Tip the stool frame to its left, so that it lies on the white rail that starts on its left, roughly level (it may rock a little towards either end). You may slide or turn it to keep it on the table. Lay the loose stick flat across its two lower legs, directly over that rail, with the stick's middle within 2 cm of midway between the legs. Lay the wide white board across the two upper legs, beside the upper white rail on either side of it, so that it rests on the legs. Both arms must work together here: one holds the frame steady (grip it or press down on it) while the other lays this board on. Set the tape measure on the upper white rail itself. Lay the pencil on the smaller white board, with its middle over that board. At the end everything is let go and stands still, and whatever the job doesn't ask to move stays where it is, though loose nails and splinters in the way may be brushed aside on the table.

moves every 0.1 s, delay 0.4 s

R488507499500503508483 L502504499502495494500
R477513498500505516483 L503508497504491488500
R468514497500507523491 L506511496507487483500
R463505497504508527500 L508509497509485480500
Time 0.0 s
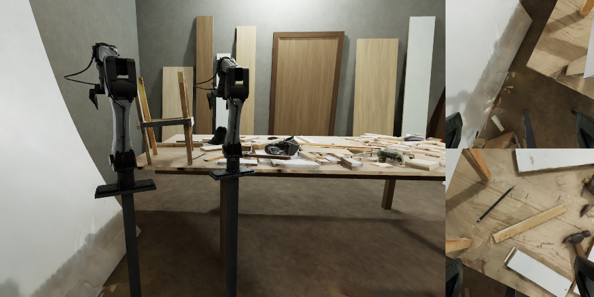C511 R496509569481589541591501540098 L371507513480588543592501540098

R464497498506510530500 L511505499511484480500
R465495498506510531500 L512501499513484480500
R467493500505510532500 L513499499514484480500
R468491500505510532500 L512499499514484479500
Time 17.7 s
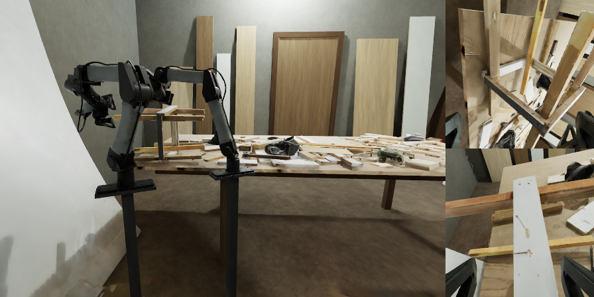C511 R420500567495540592598519497075 L376518509515560579482423562098

R546559492467495480500
R544556489469494480500
R549553490468496482500
R550554488466496484500
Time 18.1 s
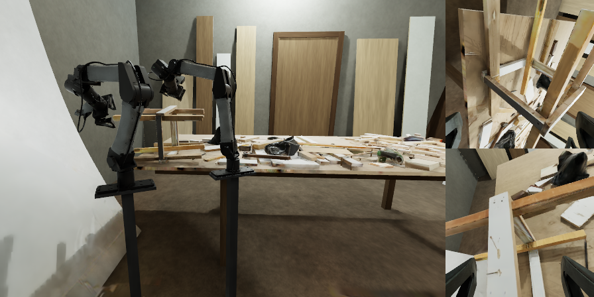C511 R435494570493547588594534490075 L376518509515560579482423562098

R545553485467495483500
R547557485465496484500
R547559481463495486500
R542555478466494486500
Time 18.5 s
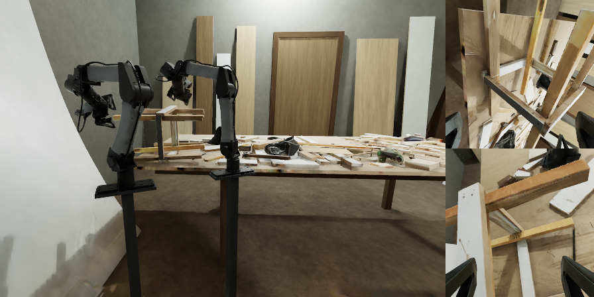C511 R443501574493560579592534482075 L376518509515560579482423562098

R545556477465495487500
R544556475463495490500
R537552472465493490500
R540554472463494492500
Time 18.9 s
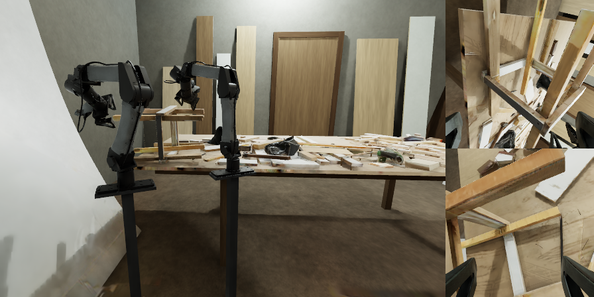C511 R453508578495572569590533472075 L376518509515560579482423562098

R539556469461494494500
R532552466464493493500
R534554466462494495500
R532558465460495498500
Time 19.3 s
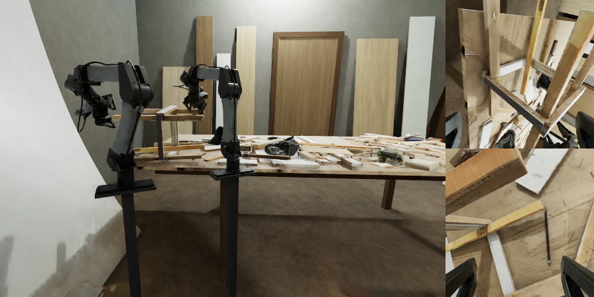C511 R463515582496581558587531462075 L376518509515560579482423562098

R527555463462494497500
R528560463460495499500
R524563461457494502500
R519557460460493501500
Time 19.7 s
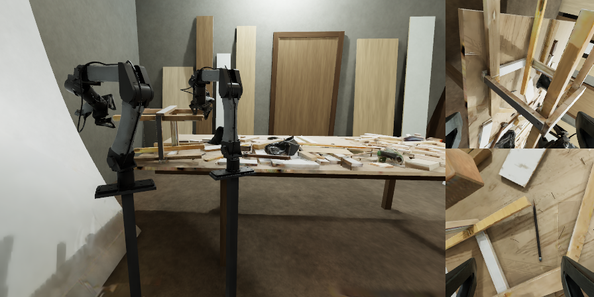C511 R470522584494588547584530454075 L376518509515560579482423562098

R521559460459495503500
R518559456458496506500
R514552455461495505500
R514553455460496506500
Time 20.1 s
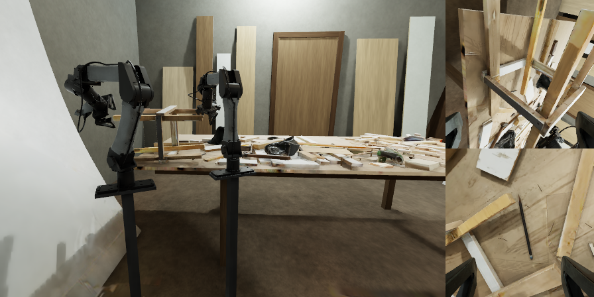C511 R478531586492594534579527445075 L376518509515560579482423562098

R509549453461495508500
R508548452461495509500
R506540452464495507500
R503534451467495507500
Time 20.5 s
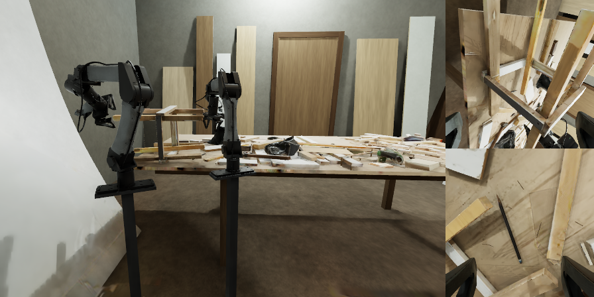C511 R485542587489597520575521437075 L376518509515560579482423562098

R501529451468494508500
R501530451468495508500
R502530452468495507500
R501527451469495507500
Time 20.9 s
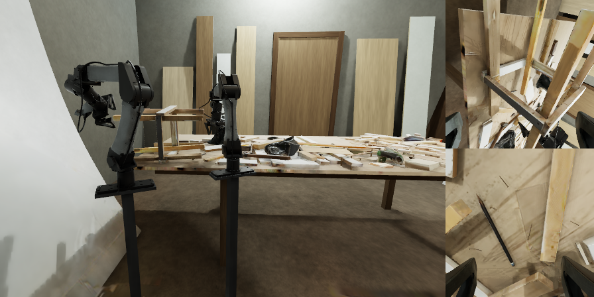C511 R488550587486599509573517433075 L376518509515560579482423562098

R500524452469495507500
R500523452470495507500
R500523452470496508500
R499520451470496508500
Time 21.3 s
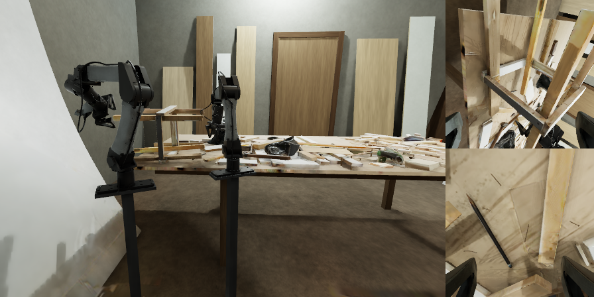C511 R489555586483598503572515432075 L376518509515560579482423562098

R498517452471495507500
R497514452472495507500
R497512452473495506500
R497510452474495506500
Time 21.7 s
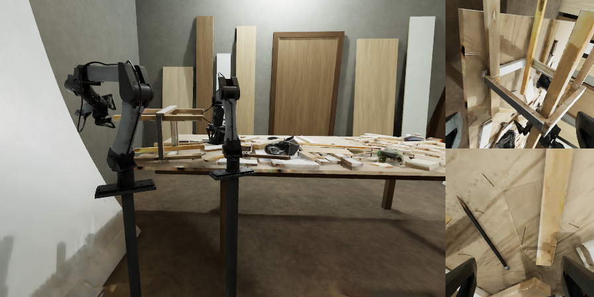C511 R490558586481598499571513431075 L376518509515560579482423562098

R498510452474495506500
R498509453475495506500
R499504454477496504500
R499498458480498503500
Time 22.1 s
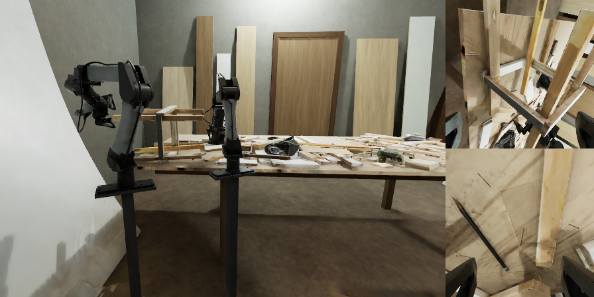C511 R490560586481598497571512430075 L376518509515560579482423562098

R500494463483499501500
R502495468485500499500
R504495472487500498500
R504496476489500498500
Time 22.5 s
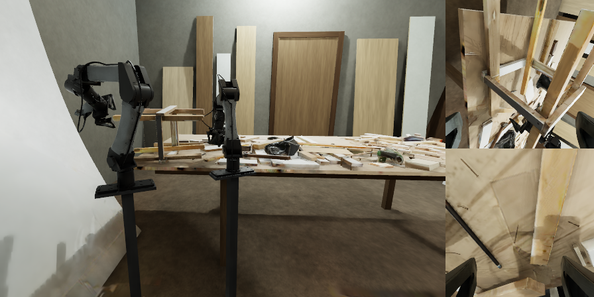C511 R489564583476596488573510432075 L376518509515560579482423562098

R503497481491500498500
R503497486493500498500
R502498490495500499500
R501499495
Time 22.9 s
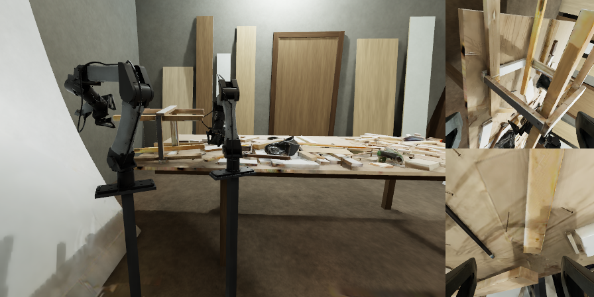C511 R489563578475595481573506432075 L376518509515560579482423562098

hold
hold
R500500502
R500500502
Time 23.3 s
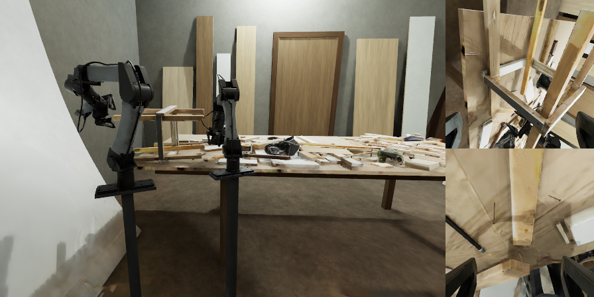C511 R489562574476594475574501432075 L376518509515560579482423562098

R500500502
R500500502
R500500502
R500500502
R500500502
R500515501501501500483
R500528500501502500483
R500537499501503500491
R500536501502503500500
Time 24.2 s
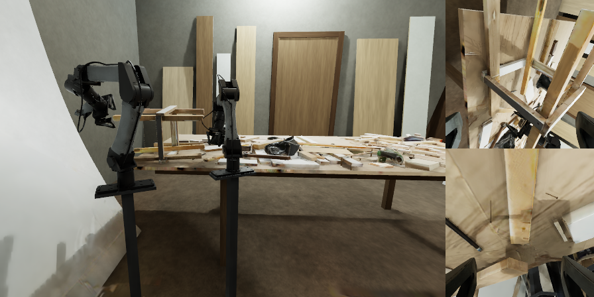C511 R489562573476593473574500432075 L376518509515560579482423562098

R498530506504503500500
R498524507505503500500
R498520507504503500500
R499516506503503500500
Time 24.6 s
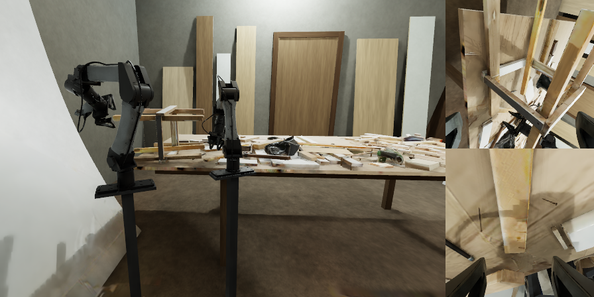C511 R490569571477593471573497432058 L376518509515560579482423562098

R498514505503502500500
R498513503502502500500
R498513502
R498513501
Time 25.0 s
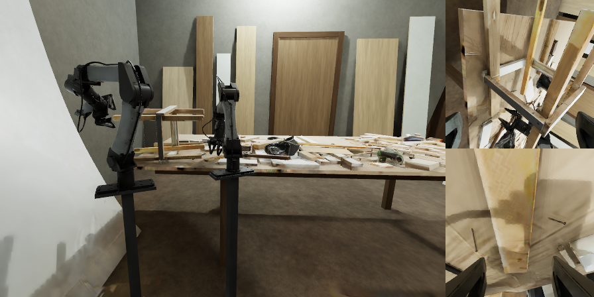C511 R490576571476593473573498431058 L376518509515560579482423562098

R498514501
R498511501
R498508502
R498505502
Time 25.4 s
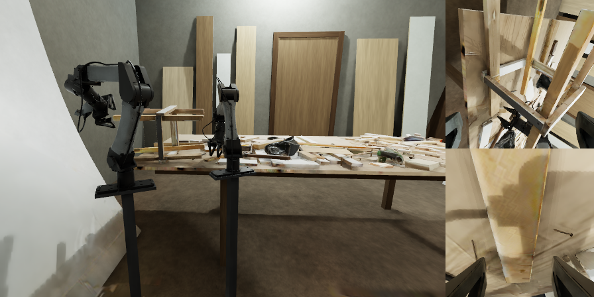C511 R490579571476594474572499431058 L376518509515560579482423562098

R498504501
R498504500
R498504500
R498503500
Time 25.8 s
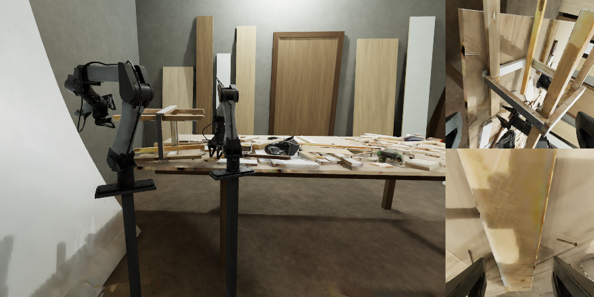C511 R490581571476594474572499431058 L376518509515560579482423562098

R498501501
R498500501
hold
hold
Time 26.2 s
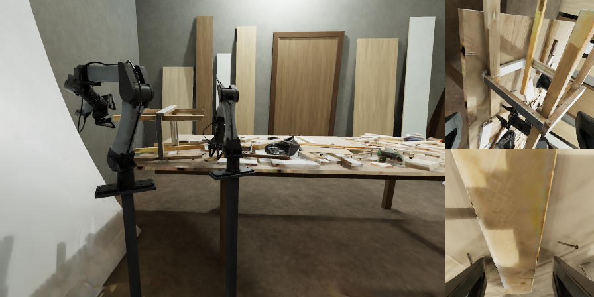C511 R490581571476594475571499430058 L376518509515560579482423562098

hold
hold
hold
R500500499500500501460
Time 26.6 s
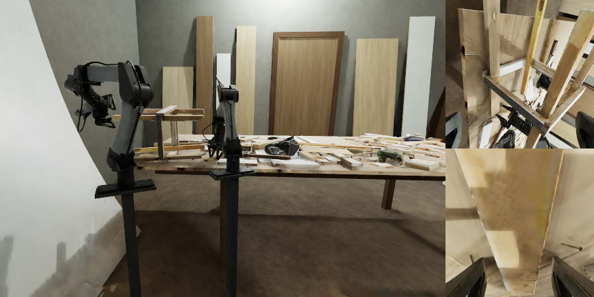C511 R489582572476594475571500430058 L376518509515560579482423562098

R500500499500500500460
R500500499500500500461
R500499500500500500471
R500499500500500500471
R500499500500500500471
R502483498501499501490
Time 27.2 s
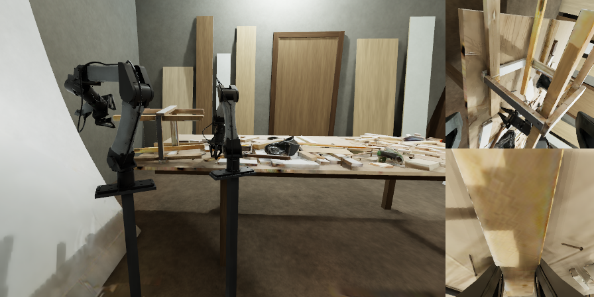C511 R489582572476594475571500430029 L376518509515560579482423562098

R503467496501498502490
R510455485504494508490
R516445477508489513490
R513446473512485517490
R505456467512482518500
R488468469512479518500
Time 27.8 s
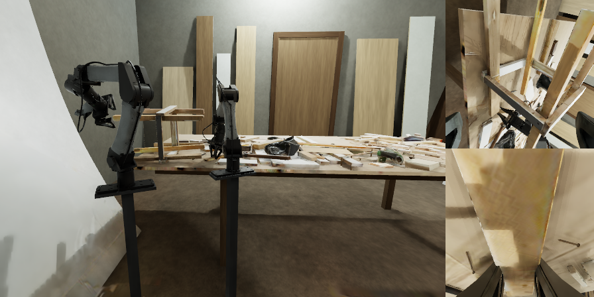C511 R489580570475593474572500430029 L376518509515560579482423562098

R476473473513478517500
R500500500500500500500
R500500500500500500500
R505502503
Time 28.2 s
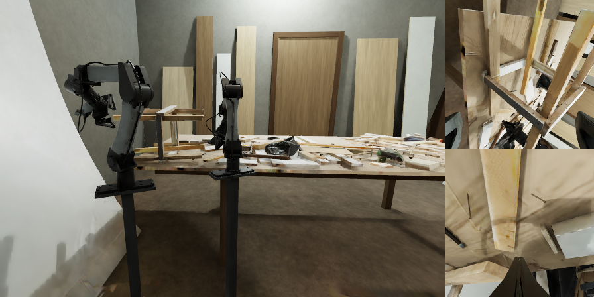C511 R493567565465592481576516437000 L376518509515560579482423562098

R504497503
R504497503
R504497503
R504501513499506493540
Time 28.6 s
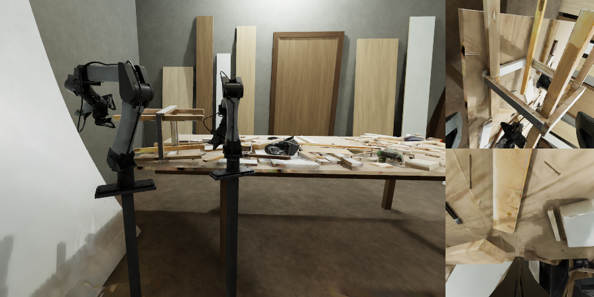C511 R489565560459589480580525446000 L376518509515560579482423562098

R503505522496511488540
R502510531494515483540
R501516533491516480519
R501523524492514483511
R503525515495511486500
R504520507497507490500
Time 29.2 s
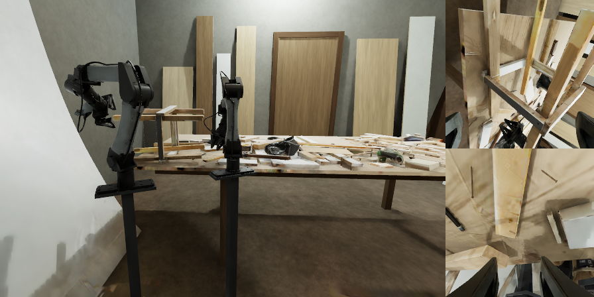C511 R490566563462590480578520441042 L376518509515560579482423562098

R503518506500504493500
R502519503500502495500
R501521501500501496500
R501518500499500496500
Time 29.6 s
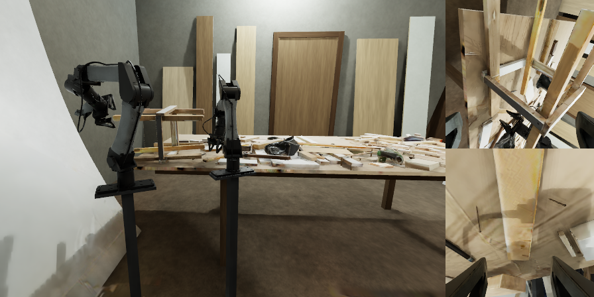C511 R488571569471593477572505431057 L376518509515560579482423562098

R501516501500499496500
R501515501500499496500
R501517500500499496500
R501517499499499496500
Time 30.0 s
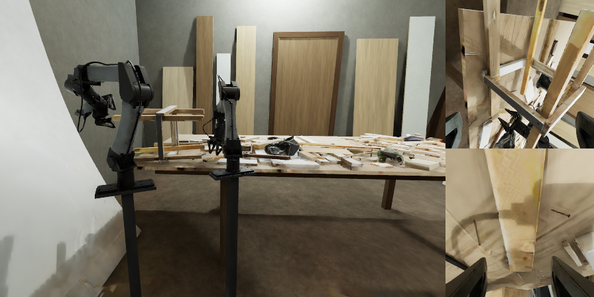C511 R488575570472593478570504429057 L376518509515560579482423562098

R502516499499500497500
R502513500499500497500
R502510500500500497500
R502508501500499497500
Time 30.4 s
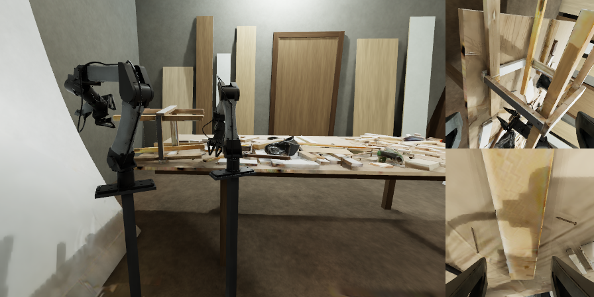C511 R488577570473594478570504429057 L376518509515560579482423562098

R503508500499499497500
R502507500499499497500
R503507500499499497500
R502506500499499497500
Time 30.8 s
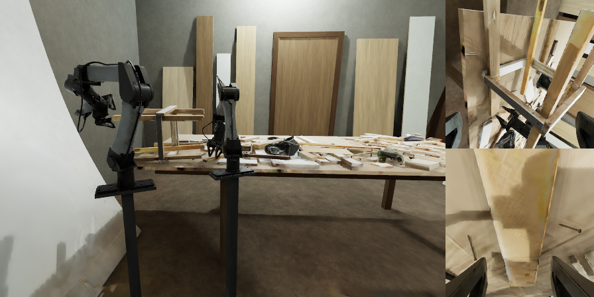C511 R488579570473594478570504429057 L376518509515560579482423562098

R502503500
hold
hold
hold
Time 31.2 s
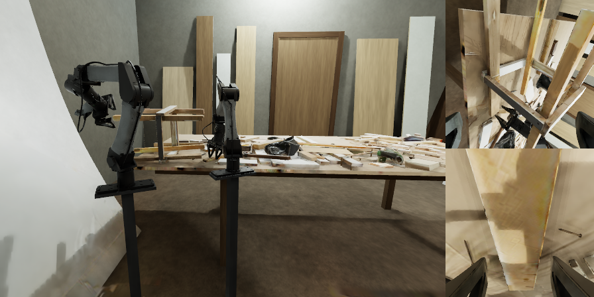C511 R488581569474594477570502429057 L376518509515560579482423562098

hold
hold
R499499501500501500460
R499499501500501500460
